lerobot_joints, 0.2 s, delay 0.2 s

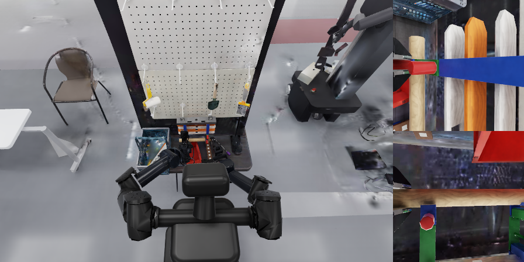R joints -31 -16 66 -53 39 17 -33, 602 -85 128, 95 30 -1, 1 0 100, 24. L joints -37 30 -60 -93 77 22 58, 557 100 167, 77 3 -63, 3 -100 0, 13. Camera -156 18 1342, 57 1 -82, 0 -100 -1
{"right_j1.pos": -31.3, "right_j2.pos": -15.9, "right_j3.pos": 65.6, "right_j4.pos": -52.6, "right_j5.pos": 39.1, "right_j6.pos": 17.5, "right_j7.pos": -33.3, "right_grip.pos": 23, "left_j1.pos": -36.7, "left_j2.pos": 29.5, "left_j3.pos": -60.2, "left_j4.pos": -92.6, "left_j5.pos": 76.6, "left_j6.pos": 21.7, "left_j7.pos": 57.6, "left_grip.pos": 12}

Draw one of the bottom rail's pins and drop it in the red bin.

{"right_j1.pos": -31.3, "right_j2.pos": -15.9, "right_j3.pos": 65.6, "right_j4.pos": -52.6, "right_j5.pos": 39.1, "right_j6.pos": 17.5, "right_j7.pos": -33.4, "right_grip.pos": 0, "left_j1.pos": -35.7, "left_j2.pos": 30.1, "left_j3.pos": -60.2, "left_j4.pos": -94.5, "left_j5.pos": 76.5, "left_j6.pos": 21.4, "left_j7.pos": 58.7, "left_grip.pos": 0}
